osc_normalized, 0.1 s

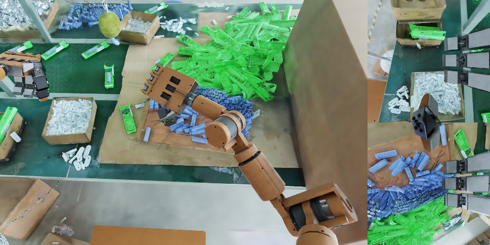R 596 -131 185, 14 -31 -94, -99 -8 -13, 44, tips -135 -53 131, -143 -103 131, -121 -131 129, -99 -157 115. L 612 371 219, -56 0 -83, 44 84 -31, 48, tips -136 59 129, -144 116 128, -118 141 128, -92 165 116. Camera 65 -226 884, 56 5 -83, 5 -100 -3

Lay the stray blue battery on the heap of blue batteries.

done
